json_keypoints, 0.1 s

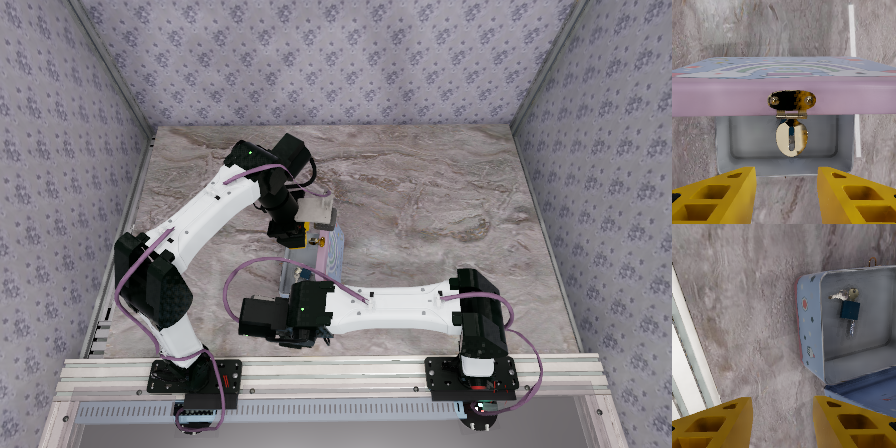R 89 69 159, 36 12 -92, 92 -17 34, 31. L 255 64 202, -8 -33 -94, -99 10 4, 32. Camera -160 -1 958, 50 -1 -86, -1 -100 0
{"right": {"points": [45.3, 54.1, 269.8, 65.3, 72.9, 150.3, 112.2, 64.1, 167.5]}, "left": {"points": [263.7, 103.0, 315.4, 228.8, 66.2, 203.6, 280.3, 60.9, 201.2]}}

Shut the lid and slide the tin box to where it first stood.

{"right": {"points": [30.4, 6.2, 271.0, 70.5, 47.3, 162.7, 112.7, 32.2, 184.0]}, "left": {"points": [258.9, 103.0, 321.8, 227.4, 66.6, 208.8, 279.3, 60.8, 208.3]}}
